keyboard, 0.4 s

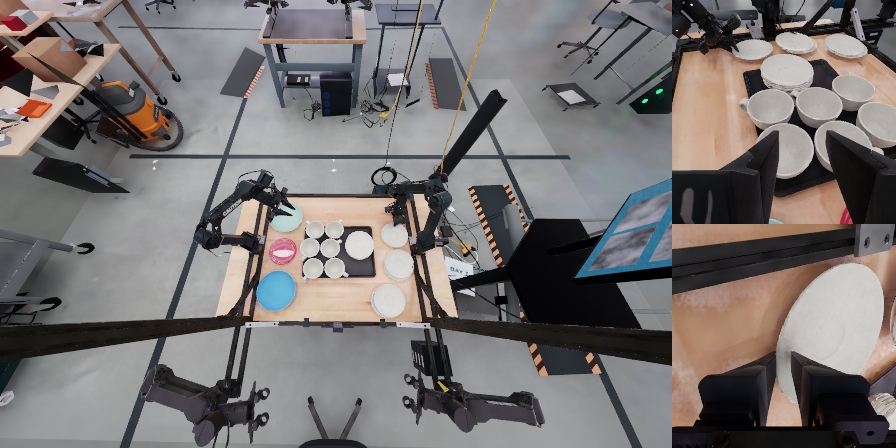R 355 1036 462, -7 84 -54, -12 -54 -83, 12. L -218 815 432, 84 47 -28, -30 -2 -95, 32. Camera 1055, 0 91 41, 100 0 0

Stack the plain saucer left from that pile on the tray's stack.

R> r15 x12
